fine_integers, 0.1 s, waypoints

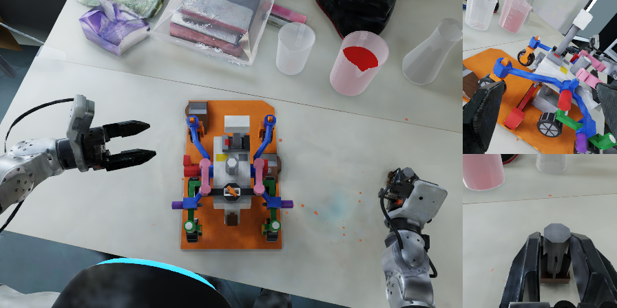R 343 -344 52, 95 -17 -25, -17 -99 0, 20. L 297 136 155, 41 -90 -15, -78 -43 46, 73. Camera 83 -44 682, 37 6 -93, 16 -99 0
34303,-34398,5209,23943,-2098,18568,1980,29740,13554,15499,17531,-5971,11013,7324

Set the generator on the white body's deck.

33996,-33511,7379,23887,-2152,18584,656,29705,13505,15508,17476,-5925,11056,7446
